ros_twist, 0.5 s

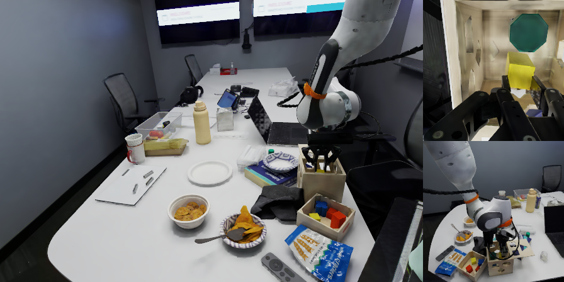R 379 -281 109, -6 -3 -100, 85 53 -7, 29. Camera 86 544 626, 67 -62 -42, -71 -70 -8

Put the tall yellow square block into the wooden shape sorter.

twist: {linear: {x: -0.001, y: -0.002, z: -0.026}, angular: {x: 0.00, y: 0.00, z: 0.00}}
gripper: {position: 0.000}
